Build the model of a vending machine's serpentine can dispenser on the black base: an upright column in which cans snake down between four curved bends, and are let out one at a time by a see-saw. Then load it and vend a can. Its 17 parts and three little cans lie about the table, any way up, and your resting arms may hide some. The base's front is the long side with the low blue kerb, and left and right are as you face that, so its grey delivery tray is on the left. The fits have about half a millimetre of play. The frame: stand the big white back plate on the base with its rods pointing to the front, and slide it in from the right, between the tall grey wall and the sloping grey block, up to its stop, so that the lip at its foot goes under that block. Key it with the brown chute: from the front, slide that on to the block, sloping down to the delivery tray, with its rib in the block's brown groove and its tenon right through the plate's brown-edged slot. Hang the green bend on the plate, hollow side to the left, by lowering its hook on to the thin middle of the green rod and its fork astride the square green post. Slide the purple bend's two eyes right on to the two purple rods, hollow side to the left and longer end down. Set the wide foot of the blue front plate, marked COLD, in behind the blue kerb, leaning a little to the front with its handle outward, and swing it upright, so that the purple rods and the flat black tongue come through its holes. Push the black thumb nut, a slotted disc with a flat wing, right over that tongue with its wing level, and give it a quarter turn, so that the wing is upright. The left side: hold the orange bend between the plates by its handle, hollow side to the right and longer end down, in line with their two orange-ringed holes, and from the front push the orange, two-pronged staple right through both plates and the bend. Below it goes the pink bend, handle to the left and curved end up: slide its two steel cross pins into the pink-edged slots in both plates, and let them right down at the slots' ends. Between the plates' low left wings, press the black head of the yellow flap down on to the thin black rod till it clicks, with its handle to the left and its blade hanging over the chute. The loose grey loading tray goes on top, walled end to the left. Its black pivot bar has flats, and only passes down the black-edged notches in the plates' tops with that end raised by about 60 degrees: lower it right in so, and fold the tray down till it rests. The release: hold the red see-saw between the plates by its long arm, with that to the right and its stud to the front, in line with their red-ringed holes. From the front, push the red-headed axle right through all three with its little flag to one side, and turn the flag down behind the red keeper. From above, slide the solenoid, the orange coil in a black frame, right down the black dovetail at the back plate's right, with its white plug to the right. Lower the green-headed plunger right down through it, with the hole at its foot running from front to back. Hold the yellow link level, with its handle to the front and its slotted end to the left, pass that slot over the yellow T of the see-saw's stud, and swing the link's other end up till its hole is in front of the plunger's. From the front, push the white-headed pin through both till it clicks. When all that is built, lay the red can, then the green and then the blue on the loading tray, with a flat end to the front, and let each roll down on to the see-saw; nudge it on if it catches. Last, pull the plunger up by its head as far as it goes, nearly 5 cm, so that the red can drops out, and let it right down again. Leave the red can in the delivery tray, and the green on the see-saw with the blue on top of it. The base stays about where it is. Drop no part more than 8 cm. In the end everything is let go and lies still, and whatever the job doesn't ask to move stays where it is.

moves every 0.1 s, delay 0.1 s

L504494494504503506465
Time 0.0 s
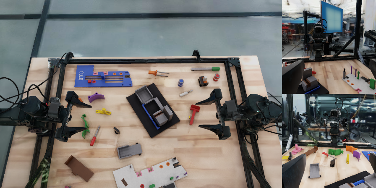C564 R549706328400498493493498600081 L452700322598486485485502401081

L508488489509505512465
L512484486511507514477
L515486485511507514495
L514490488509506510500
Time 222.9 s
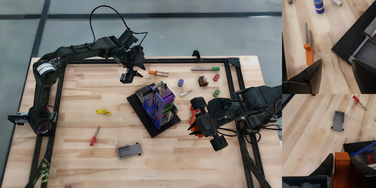C564 R541705312437576483463490592012 L501739390563576486470508405037

R514503505501501498490 L500507513497496499500
R511502504 L500506511498497500500
R512502503501500498490 L500506510498497500500
R512503504501501498490 L499506510498497500500
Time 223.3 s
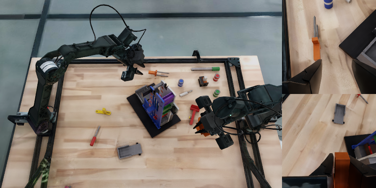C564 R547706314439578484463490592012 L501741394564576487475504403037

R512503504501501497490 L499507510498497500500
R511502504 L499506509498498499500
R510502503 L499505508498498499500
R509502503500500499490 L499505507
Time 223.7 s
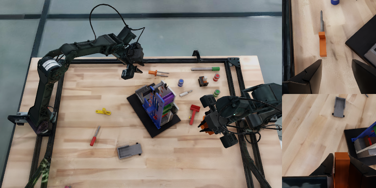C564 R551707315441580485463490592012 L500744398565575487479502402037

R508502502 L500504507499498500500
R507502502500500498490 L500504506
R507502502 L499504505499498500500
R505500502 L499502504
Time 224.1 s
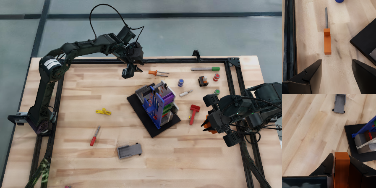C564 R554708317443581485463491593012 L500745400565575488481501402037

R504501501501500499490 L501502503
R504500501 L502504501
R505501501 L502504501
R504501502 L502505500499500500500
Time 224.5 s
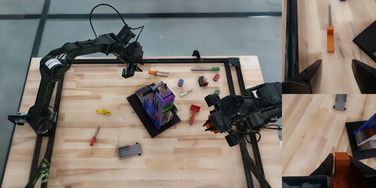C564 R556708317444581486463491592012 L500747401565575488482500402037

R504502502500501499490 L502504501
R505501502 L503503501
R505501502 L502503502
R505501501500500499490 L503503501
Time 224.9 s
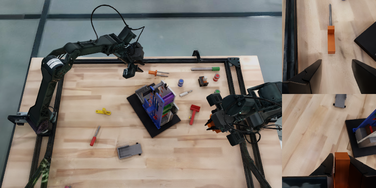C564 R558709318444582486463491593012 L501748402565575488482499402037

R505501501 L502503501499499500500
R505501502 L502504501
R504501502500500499490 L502504501
R503501501 L502502500
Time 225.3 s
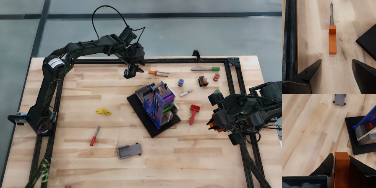C564 R560709318445583487464491593012 L502749402566574488483498401037

hold
hold
hold
hold
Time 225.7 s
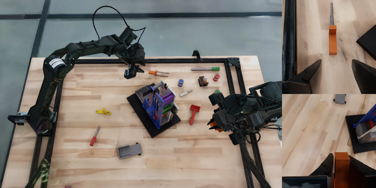C564 R561709318446583487464491593012 L502750402566574488483498401037

L504504501
L507507500
L508508499
L508507499
L505505500
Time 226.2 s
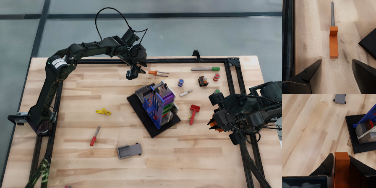C564 R561709318446583487464491593012 L504752402566574487483498401037

L504504500
L505505500
L506505500
L505505499
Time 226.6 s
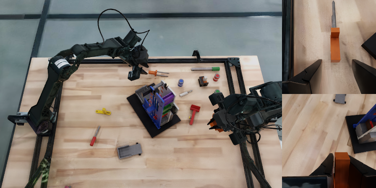C564 R561709318446583487464491593012 L506754402566574487483498401037

L505503499
L504503500501501500500
L504504500
L504503500
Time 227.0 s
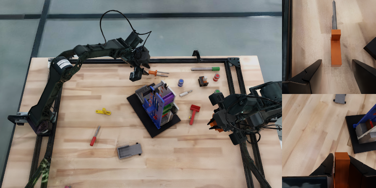C564 R561709318446583487464491593012 L508756402566575488483499402037

L504504499
L504503500
L504503499
L503502500
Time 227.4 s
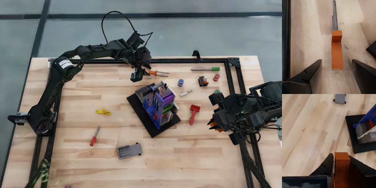C564 R561709318446583487464491593012 L509757402565575487482499402037

L503503499
L503503500
L504504500
L504504500
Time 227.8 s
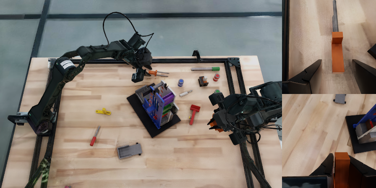C564 R561709318446583487464491593012 L511758402565575487482499402037

L502502499500500499463
L501500499500500500463
L500500500500500500476
L501499500500500500488
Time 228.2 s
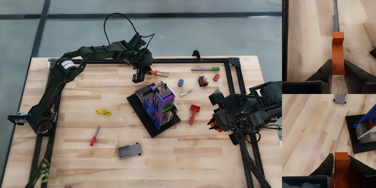C564 R561709318446583487464491593012 L511759402566574488482499402013

L500500500500500500488
L500500500500500500488
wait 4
R489488501497503506490 L500492500
R479476502493506511490 L500483499
R472467502490508515490 L499472496
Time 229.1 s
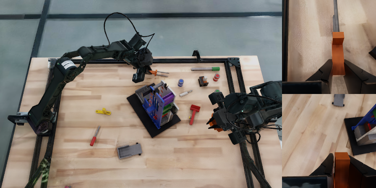C564 R558707319442580486466492594012 L511758401565575487482499402013

R472466503489507515490 L497467493501501500490
R470466503488507514490 L493462482503502501490
R468466502488506513490 L488459473505502502490
R466466502487505512490 L484458467506502502490
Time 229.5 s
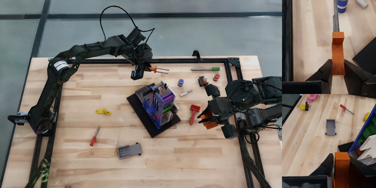C564 R546694320425564482477501597012 L510744397565575488481501402013

R464466502486505512490 L481460466506502502490
R463468502484504511490 L477464465506502503490
R462469502484503510490 L474464466506502502490
R474479503488501507490 L480476476504501502490
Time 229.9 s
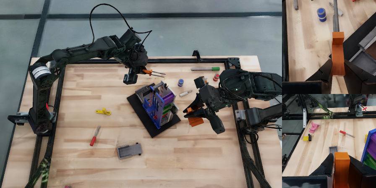C564 R531682320415547476483518597012 L502728383562578493478509403013

R485488501493500504490 L488486486
R490493501495500502490 L491493491501500501490
R490492501496501502490 L491492490502501500490
R490492502495501503490 L491492490
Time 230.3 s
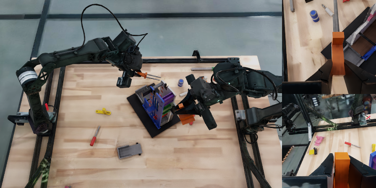C564 R524677321412540473482527595012 L497722377561579495476512404013

R490492502495500503490 L491492491502501501490
R490493502495500503490 L491492491
R492495501497500501490 L493494493
R493494502497500502490 L492495492501500500490
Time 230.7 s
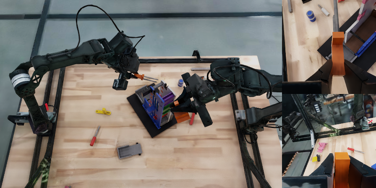C564 R520674321411535471482532593012 L494718373560580496475513404013

R492494503496500502490 L491494492502501500490
R491494504495500502490 L490493491
R491494503495500502490 L490493491502501501490
R491493503495500502490 L490494490
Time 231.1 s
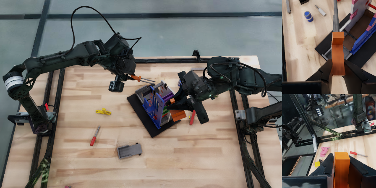C564 R517672322410531469482537591012 L490716370560580497474515405013

R491494503495500502490 L490494491502500500490
R491494504495500502490 L489494491502500500490
R492496503496500501490 L491495493
R493495503496500501490 L491496493501501501490
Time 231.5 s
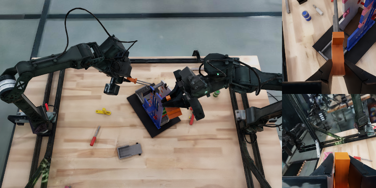C564 R514670324409526468481543588012 L486713367559580499473518405013

R493496504495500501490 L490496492
R492496506495500501490 L488496492502501500490
R492496506495499501490 L488495492
R492496506495499501490 L488495491502501501490
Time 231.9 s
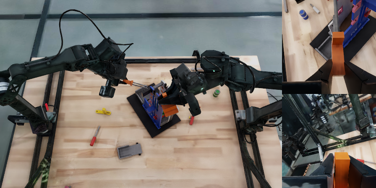C564 R511669325409523466480548585012 L482712363559581499473519406013

R492496505495500502490 L488496491502501501490
R492495505495500502490 L488496492
R494497504496500501490 L491497494502500500490
R495498505496499501490 L490497494
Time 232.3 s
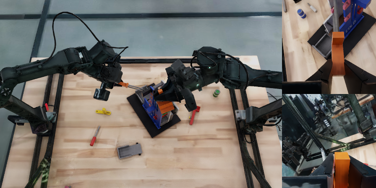C564 R507668327408519465479553582012 L478710360558581500471521407013

R494498507496499501490 L489498492502501501490
R493498508495499501490 L487498492
R493498508495500500490 L487497492502501500490
R493498508495500500490 L487498492
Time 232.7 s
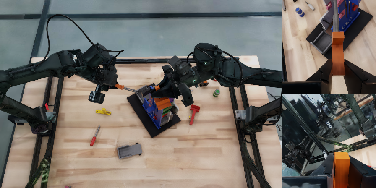C564 R505667330409516463478558578012 L474709357558582502470523407013

R494498508495499501490 L487498493502500500490
R494498508495499501490 L487498492502500501490
R495498506496499501490 L489498494
R495499507495499501490 L489499494502501500490
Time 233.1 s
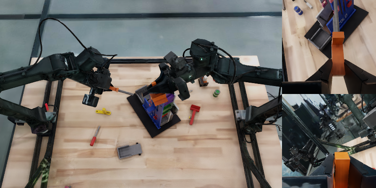C564 R502667333409513461477563574012 L469708354558582504470526408013

R496499509495499501490 L488500494
R495501511495499500490 L486500494502501500490
R495501511495499500490 L486500494502501500490
R496499511495499500490 L487500494502500501490
